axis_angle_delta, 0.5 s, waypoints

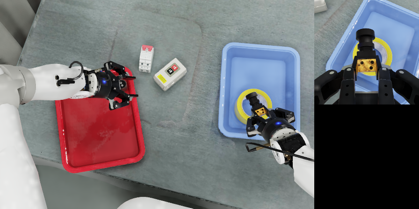R 452 -211 149, 58 29 -76, 53 -84 9, 30. L 446 164 117, 33 -61 -72, 92 37 11, 52. Camera 118 9 1237, 25 6 -97, 24 -97 0

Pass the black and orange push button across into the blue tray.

right position: 1.0 -7.8 -6.0; rotation: 0.16 0.08 -0.98 26.0; gripper: 0.0
left position: 0.9 6.2 -3.6; rotation: -0.54 0.32 0.78 10.5; gripper: 5.2
